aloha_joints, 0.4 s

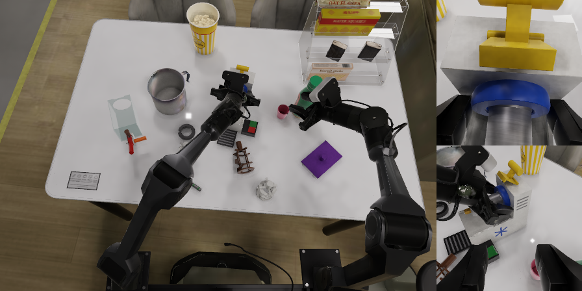R joints -5 102 -83 61 47 -81, 461 -176 241, 55 65 -53, 76 -65 0, 38. L joints -35 145 -129 31 36 -43, 574 -5 106, 75 -16 -65, -21 -98 0, 61. Camera 13 40 978, 38 1 -92, 6 -100 1
[-0.608, 2.536, -2.249, 0.533, 0.636, -0.751, 0.68, -0.090, 1.773, -1.449, 1.065, 0.828, -1.419, 0.42]

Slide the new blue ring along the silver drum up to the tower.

[-0.607, 2.534, -2.242, 0.541, 0.620, -0.763, 0.87, -0.090, 1.773, -1.449, 1.065, 0.828, -1.419, 0.43]
